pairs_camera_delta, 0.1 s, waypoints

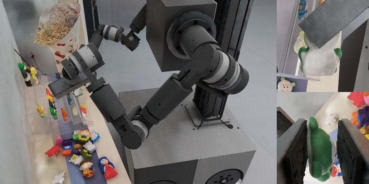R -258 -19 1040, -30 87 -39, -1 41 91, 18. L -244 -19 992, -18 15 97, 84 -50 23, 62. Base. Head 0 55. Camera 829, 0 -79 -62

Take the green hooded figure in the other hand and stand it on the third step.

R: rotation rx=-0.2 ry=+0.2 rz=-0.2 grip=-4 | L: position x=+0 y=-1 z=-4 rotation rx=-0.1 ry=-0.1 rz=+0.2 grip=+1 | base forward=+0 left=+0 turn_left=+0.1 | head pan=+0.0 tilt=-0.2
